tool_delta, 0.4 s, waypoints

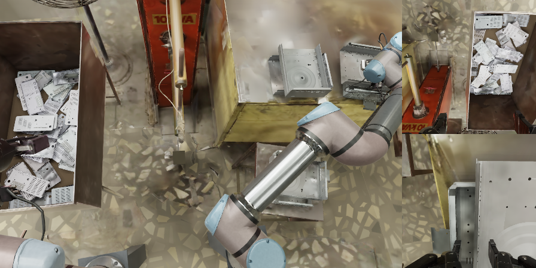R 878 1070 606, 28 96 -3, 12 -1 99, 39. L -349 626 174, -8 88 47, -99 -1 -15, 88. Camera 1165, 8 95 30, 100 -9 0

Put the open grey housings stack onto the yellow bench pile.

R501501499500500500461 L500500500500500500501
